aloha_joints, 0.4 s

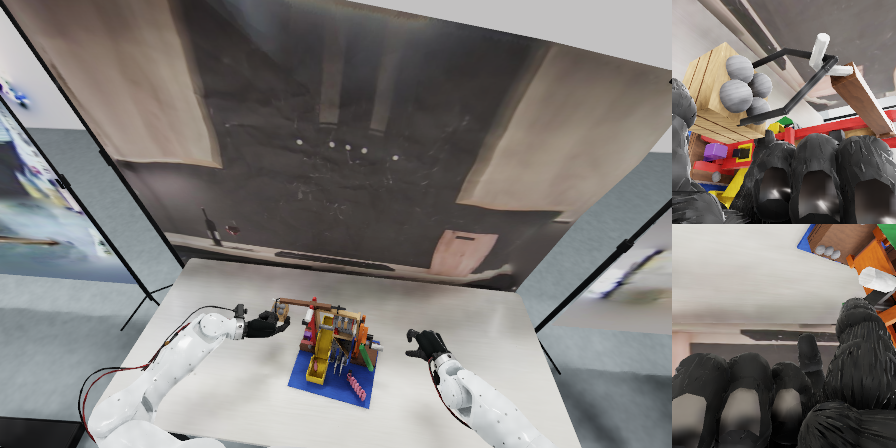R joints -63 3 31 -121 2 10 -14, 419 -276 226, 15 69 -71, -98 22 1, 30, tips -7 -120 184, -11 -167 184, -4 -125 121, 9 -127 111, 20 -126 101. L joints 45 -28 -28 -86 136 10 52, 522 193 220, 80 -18 -57, -20 -98 3, 65, tips -15 102 192, -16 184 190, 1 125 124, 13 124 111, 23 124 101. Camera -57 -39 1274, 71 3 -71, 5 -100 1
[0.788, -0.493, -0.494, -1.501, 2.381, 0.182, 0.902, 0.69, -0.015, 0.102, 0.192, -0.016, 0.184, 0.190, 0.001, 0.125, 0.124, 0.013, 0.124, 0.111, 0.023, 0.124, 0.101, -1.093, 0.057, 0.549, -2.115, 0.041, 0.177, -0.251, 0.32, -0.007, -0.120, 0.184, -0.011, -0.167, 0.184, -0.004, -0.125, 0.121, 0.009, -0.127, 0.111, 0.020, -0.126, 0.101]

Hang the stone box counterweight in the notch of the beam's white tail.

[0.833, -0.308, -0.515, -1.713, 2.318, 0.168, 0.856, 0.71, -0.015, 0.102, 0.192, -0.016, 0.184, 0.190, 0.001, 0.125, 0.124, 0.013, 0.124, 0.111, 0.023, 0.124, 0.101, -1.093, 0.057, 0.549, -2.115, 0.041, 0.177, -0.251, 0.35, -0.007, -0.121, 0.184, -0.010, -0.167, 0.183, -0.004, -0.125, 0.121, 0.009, -0.127, 0.110, 0.020, -0.126, 0.100]
